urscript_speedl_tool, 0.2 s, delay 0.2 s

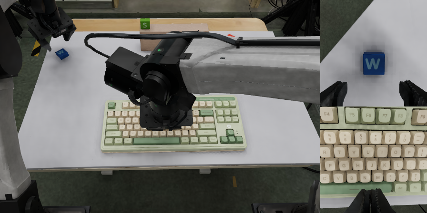R 20 461 252, 5 97 23, 100 -6 3, 0. L -311 483 543, -17 97 17, 72 0 70, 51. Camera 550, 1 84 54, 100 -1 0

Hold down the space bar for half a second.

speedl(in_tool([-0.050, 0.012, 0.026, -0.01, -0.04, -0.02]), a=5) # right
rq_move(255) # right
speedl(in_tool([0.000, 0.000, 0.000, 0.00, 0.00, 0.00]), a=5) # left
rq_move(95) # left
